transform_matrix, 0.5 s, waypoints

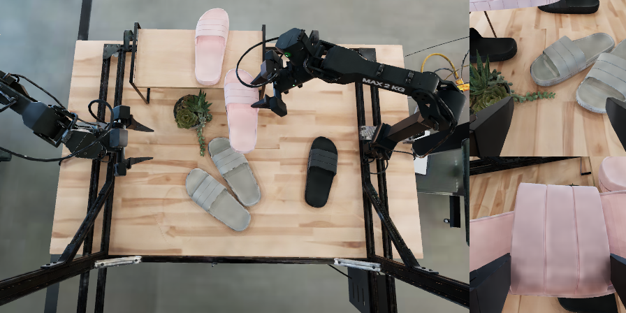R 114 -40 211, -16 76 -63, 98 3 -20, 66. L -31 251 199, 5 -83 -56, -100 -2 -6, 71. Camera -204 16 978, 18 0 -98, 1 -100 1
right matrix: 0.132 0.979 -0.157 0.114 0.653 0.033 0.757 -0.040 0.746 -0.202 -0.635 0.211; gripper: 0.066
left matrix: -0.033 -0.998 0.051 -0.031 -0.557 -0.024 -0.830 0.251 0.830 -0.056 -0.556 0.199; gripper: 0.071

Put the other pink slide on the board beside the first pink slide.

right matrix: 0.199 0.971 -0.133 0.235 0.669 -0.035 0.743 -0.047 0.716 -0.237 -0.656 0.203; gripper: 0.025
left matrix: -0.234 -0.912 -0.336 -0.115 -0.518 0.410 -0.751 0.244 0.823 -0.001 -0.569 0.264; gripper: 0.080
